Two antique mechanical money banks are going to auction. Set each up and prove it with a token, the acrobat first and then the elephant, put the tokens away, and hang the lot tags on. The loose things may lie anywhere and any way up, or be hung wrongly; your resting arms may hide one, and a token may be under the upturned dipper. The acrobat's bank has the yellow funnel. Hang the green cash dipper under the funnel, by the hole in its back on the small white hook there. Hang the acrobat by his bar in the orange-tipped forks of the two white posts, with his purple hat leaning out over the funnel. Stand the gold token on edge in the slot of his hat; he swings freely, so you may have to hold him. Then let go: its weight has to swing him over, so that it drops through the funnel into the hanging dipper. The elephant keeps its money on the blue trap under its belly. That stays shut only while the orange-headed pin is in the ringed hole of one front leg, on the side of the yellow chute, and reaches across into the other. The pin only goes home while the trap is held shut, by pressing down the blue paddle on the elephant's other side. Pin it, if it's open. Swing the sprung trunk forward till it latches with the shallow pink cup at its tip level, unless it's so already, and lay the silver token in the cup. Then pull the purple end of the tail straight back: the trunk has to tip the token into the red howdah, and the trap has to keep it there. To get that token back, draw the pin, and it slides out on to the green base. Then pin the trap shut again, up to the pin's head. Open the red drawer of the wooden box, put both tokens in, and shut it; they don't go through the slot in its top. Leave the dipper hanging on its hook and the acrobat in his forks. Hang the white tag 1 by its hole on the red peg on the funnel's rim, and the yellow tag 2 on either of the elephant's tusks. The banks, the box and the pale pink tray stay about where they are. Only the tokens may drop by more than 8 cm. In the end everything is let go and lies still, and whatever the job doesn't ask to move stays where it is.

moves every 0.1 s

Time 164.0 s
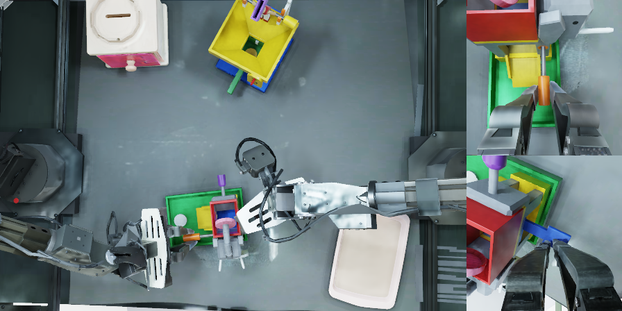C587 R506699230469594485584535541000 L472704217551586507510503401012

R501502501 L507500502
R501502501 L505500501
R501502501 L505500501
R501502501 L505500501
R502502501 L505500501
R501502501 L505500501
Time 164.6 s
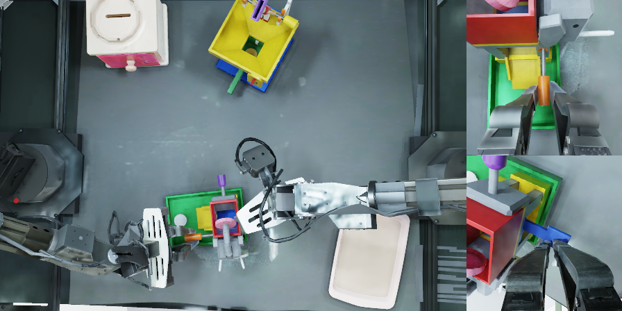C587 R506699230469594485584535541000 L473704217551586507510503401012

R501502501 L503500501
R501502501 L503500501
R501502501 L503500501
R501502501 L502500501
R501502501 L502500501
R501502501 L502500501
R501502501 L502500501
R502502501 L502500501
R502502501 L503500501
R501502500 L502500501
R501502500
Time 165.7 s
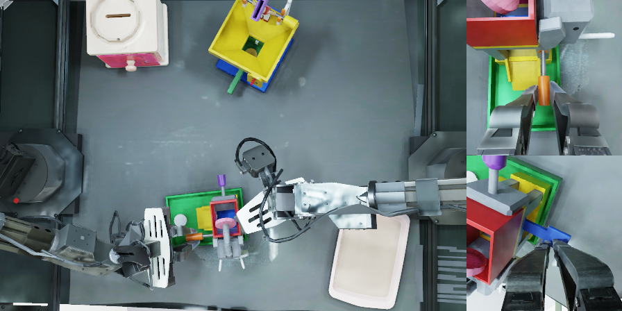C587 R506699230469594485584535541000 L474704217551586507510503401012

R501502501
R501502501
R502502500 L504499501
R501502501 L507500501
R501502500 L508500501
R501502500 L508499501
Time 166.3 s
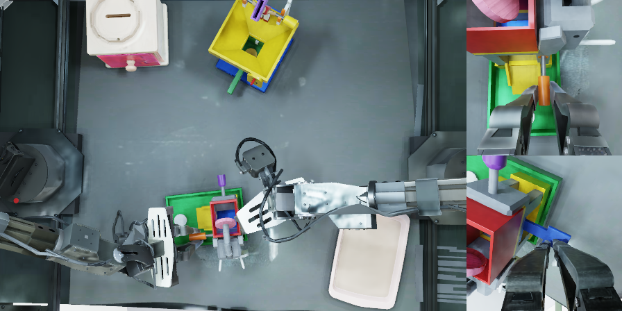C587 R506699230469594485584535541000 L476704217551586507510503401012

R501502500 L508500501
R501502500 L508499500
R501502501 L505499501
R501502501
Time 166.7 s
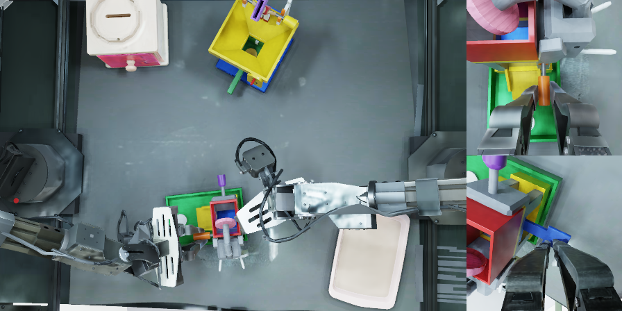C587 R506699230469594485584535541000 L478704218551586507510503401012

R501502501
R502502500
R502502500
R501502500
R501502501
R501502501
R502502500
R501502500
R501502500
R501502501
R501502501
R501502500 L504500500
R502502500 L507500500
R502502500 L508501501
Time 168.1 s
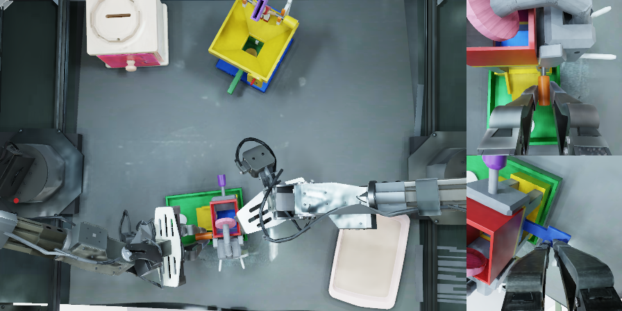C587 R506699230469594485584535541000 L479704218551586507510502401012

R501502501 L509500501
R501502501 L509500501
R501502501 L509500501
R501502500 L507500501
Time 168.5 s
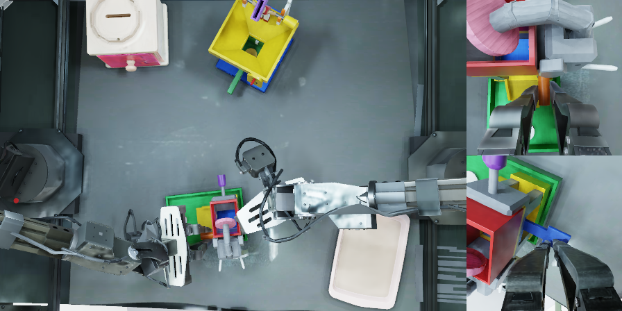C587 R506699230469594485584535541000 L482704218550586507510502401012

R501502500 L505500501
R501502500 L504500501
L503500501
L503500501
L504500501
L503500501
L504500501
L503500501
L504500501
L503500501
L503500501
L503500501
L504500501
L502500501500500500518
L500501500500500500518
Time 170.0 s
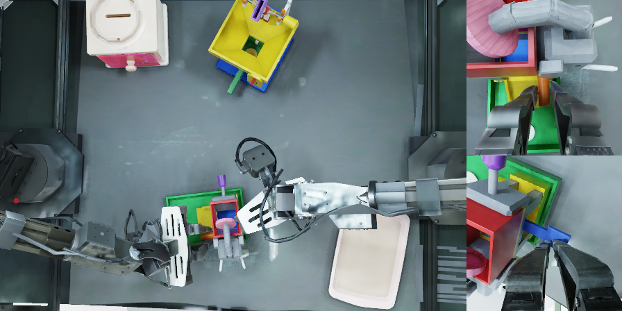C587 R506699230469594485584534541000 L482704218550586507510502401021

L500500500500499500515
hold
L498501499
L498501499
L498501498
L498501498
L498500498
L498501498
L498501498
L498501499
L498501498
L498501498
L498501498
R502486501 L489486498
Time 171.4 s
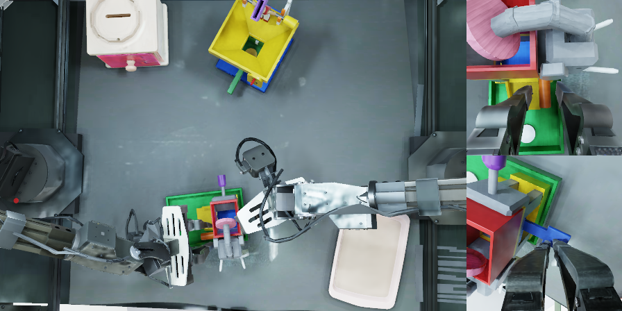C587 R507699230470594485584534541000 L482703218551586508511503401029

R504470502 L481471497
R504457502 L475468508499495501517
R497445501500500504500 L471477518499490502517
R493453501499500505500 L476489519499491502510
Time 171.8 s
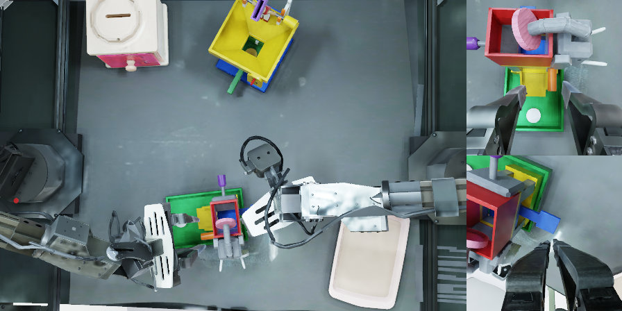C587 R510692231475596486586529543000 L477694221551586509516501401044

R492468501499501505500 L478499526499487502500
R491479501499502506500 L479503534499484502500
R490483501499502506500 L482506533499485503500
R491483501499501506500 L482506535499484503500
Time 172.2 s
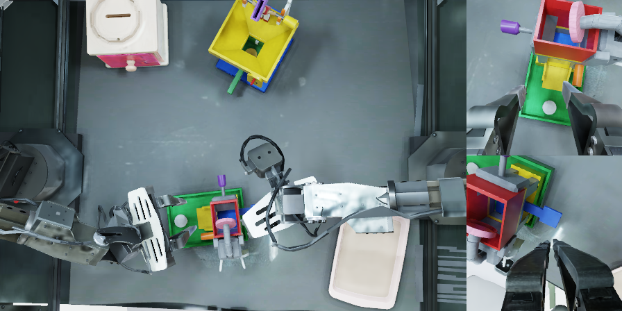C587 R511688231475596485585529543000 L471693231547587516533500406045

R492484501499501505500 L480506537499482503500
R491484501499502505500 L481505532499485503500
R491484501499502505500 L480505533499485503500
R491484501499501505500 L479507536499483503500
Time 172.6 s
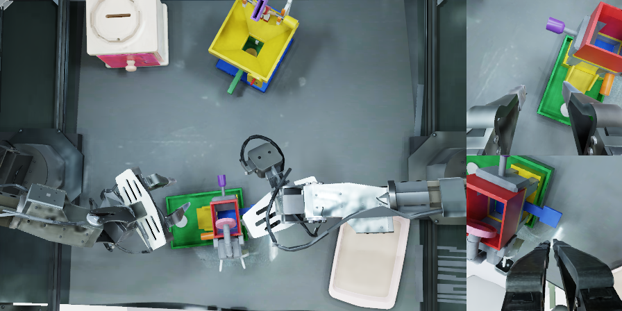C587 R511688231475596485585529543000 L467693242542588523550498414045

R491484501499501505500 L481507531499484503500
R491484501499501505500 L480507533499484503500
R491484501499501505500 L479507534499483503500
R491484501499502505500 L481506531499484503500
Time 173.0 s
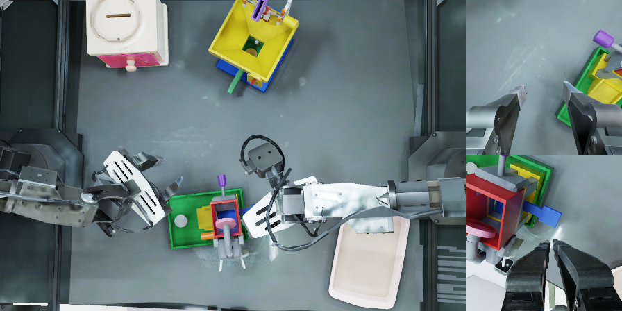C587 R511688231475596485585529543000 L462693254536588529566498425045

R491484501499501505500 L480507532498484503500
R491484501499501505500 L478507534498483503500
R490484501499501506500 L480507531498484503500
R490484501499501506500 L479507531499483504500
